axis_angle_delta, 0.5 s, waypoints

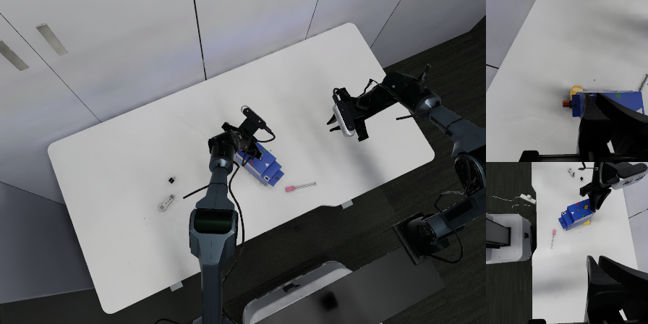R 352 -210 267, 12 45 -88, 99 -2 12, 16. L 455 -12 125, 20 -45 -87, -92 -39 -1, 14. Camera 132 192 1229, 23 -13 -96, -43 -90 2

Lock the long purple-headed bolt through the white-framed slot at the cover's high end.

right position: 0.0 0.0 0.0; gripper: 1.7
left position: -0.2 0.0 -0.3; rotation: -0.16 0.52 -0.84 0.6; gripper: 0.0
